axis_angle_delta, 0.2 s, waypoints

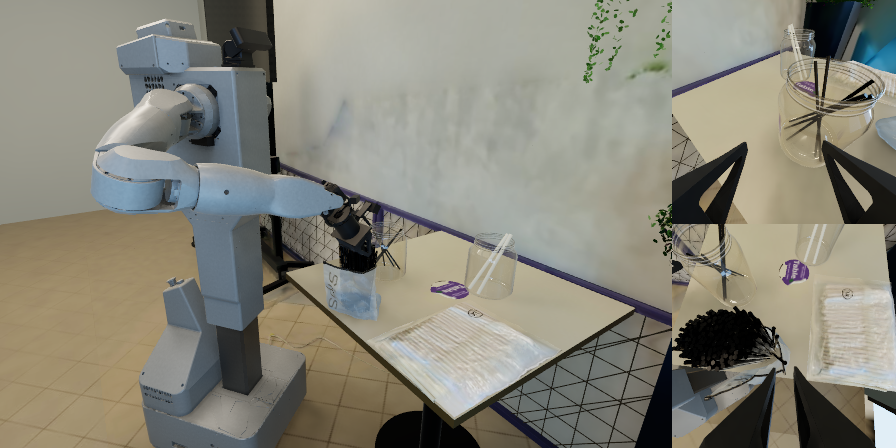R 543 -146 225, 32 50 -81, 85 -53 1, 21. L 439 242 134, 92 -1 -39, -1 -100 0, 89. Camera 816 -1125 675, -32 88 -34, 94 34 0

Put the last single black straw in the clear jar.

right position: 0.1 0.0 -0.1; rotation: 0.14 0.86 -0.49 0.3; gripper: 2.2
